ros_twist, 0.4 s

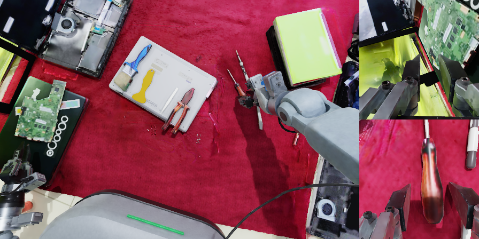R 513 -183 16, 27 26 -93, 69 -72 0, 45. L 113 479 121, 84 39 -37, -34 -15 -93, 21. Camera 271 2 758, 11 3 -99, 28 -96 0

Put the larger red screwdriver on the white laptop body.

right_twist: {linear: {x: 0.001, y: 0.000, z: 0.001}, angular: {x: 0.00, y: 0.00, z: 0.01}}
right_gripper: {position: 0.000}
left_twist: {linear: {x: 0.000, y: 0.000, z: 0.000}, angular: {x: 0.00, y: 0.00, z: 0.00}}
left_gripper: {position: 0.022}
